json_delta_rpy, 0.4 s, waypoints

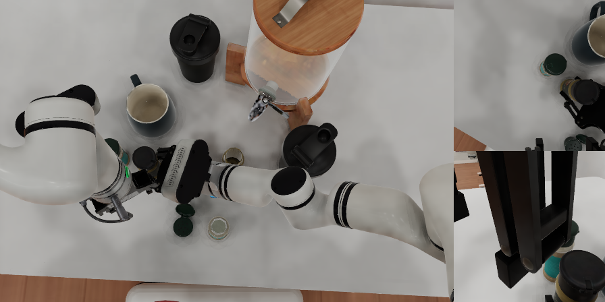R 328 119 33, 26 72 -65, 94 -33 1, 37. L 253 136 162, -1 1 -100, 47 -88 -1, 57. Camera 154 3 865, 24 -3 -97, -1 -100 3

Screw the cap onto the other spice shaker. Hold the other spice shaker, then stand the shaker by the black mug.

{"right": {"position": {"x": -7.3, "y": -22.1, "z": 20.3}, "rotation": {"roll": 0.2, "pitch": 0.0, "yaw": -0.5}, "grip": 0.96}, "left": {"position": {"x": 0.3, "y": -0.6, "z": 0.5}, "grip": 0.89}}
